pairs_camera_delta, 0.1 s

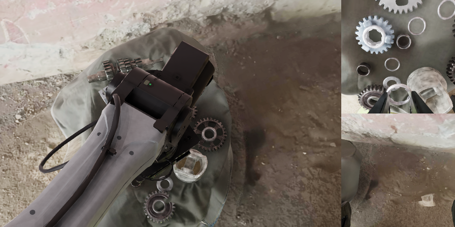R 329 -158 533, -16 -18 97, 94 -32 10, 98. L -18 67 707, 1 31 95, 83 -54 17, 21. Camera 764, 0 -30 -95

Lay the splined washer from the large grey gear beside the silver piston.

R: position x=+0 y=+0 z=+0 grip=+1 | L: position x=+51 y=+45 z=-24 rotation rx=+3.0 ry=+3.7 rz=+3.2 grip=-5
